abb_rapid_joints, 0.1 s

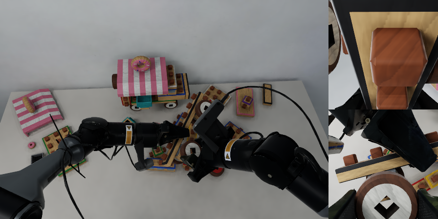R joints 41 70 -63 5 48 -9, 243 -63 254, 40 46 -79, 74 -67 -1, 51. L joints -23 102 -62 86 -57 49, 306 -45 215, 8 -96 -28, 26 29 -92, 31. Camera 14 15 800, 54 -3 -84, -5 -100 0
T_ROB_R: MoveAbsJ [41.4,70.1,-63.0,5.3,48.2,-8.5], vmax, fine, tool0;
T_ROB_R: g_MoveTo 51.0;
T_ROB_L: MoveAbsJ [-23.1,101.7,-62.1,85.9,-57.4,49.1], vmax, fine, tool0;
T_ROB_L: g_MoveTo 31.1;

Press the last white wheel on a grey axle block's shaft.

T_ROB_R: MoveAbsJ [42.2,71.0,-63.0,4.6,46.9,-7.4], vmax, fine, tool0;
T_ROB_R: g_MoveTo 10.4;
T_ROB_L: MoveAbsJ [-22.9,101.8,-61.9,86.0,-57.5,49.2], vmax, fine, tool0;
T_ROB_L: g_MoveTo 0.0;
